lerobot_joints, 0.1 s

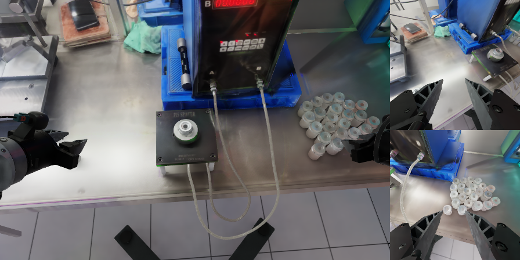R joints 7 20 -12 -124 87 46 -1, 379 -371 142, 63 15 -76, 22 -98 -1, 44. L joints 153 -11 -157 -133 -99 52 14, 388 247 185, 62 -29 -73, -42 -91 0, 45. Camera 102 7 715, 49 -3 -87, -5 -100 0
{"right_j1.pos": 6.8, "right_j2.pos": 20.2, "right_j3.pos": -12.2, "right_j4.pos": -123.7, "right_j5.pos": 86.6, "right_j6.pos": 46.2, "right_j7.pos": -1.1, "right_grip.pos": 54, "left_j1.pos": 153.4, "left_j2.pos": -10.8, "left_j3.pos": -157.0, "left_j4.pos": -133.5, "left_j5.pos": -98.7, "left_j6.pos": 52.0, "left_j7.pos": 13.9, "left_grip.pos": 54}

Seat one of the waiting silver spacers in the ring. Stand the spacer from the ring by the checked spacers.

{"right_j1.pos": 6.9, "right_j2.pos": 18.0, "right_j3.pos": -12.6, "right_j4.pos": -123.5, "right_j5.pos": 89.0, "right_j6.pos": 47.4, "right_j7.pos": -4.1, "right_grip.pos": 54, "left_j1.pos": 153.4, "left_j2.pos": -7.2, "left_j3.pos": -156.5, "left_j4.pos": -133.5, "left_j5.pos": -102.7, "left_j6.pos": 51.0, "left_j7.pos": 17.8, "left_grip.pos": 53}
